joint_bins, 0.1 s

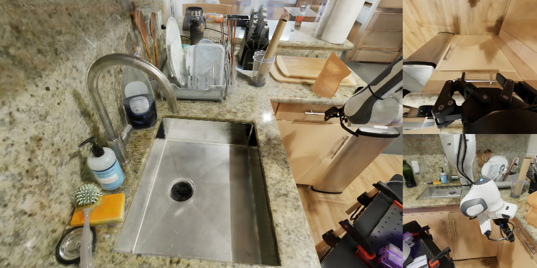R joints -27 30 -1 -141 14 199 -3, 477 -308 115, 36 -29 -89, 65 76 1, 89. Camera 264 627 680, 59 -43 -68, -58 -82 2

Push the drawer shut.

done
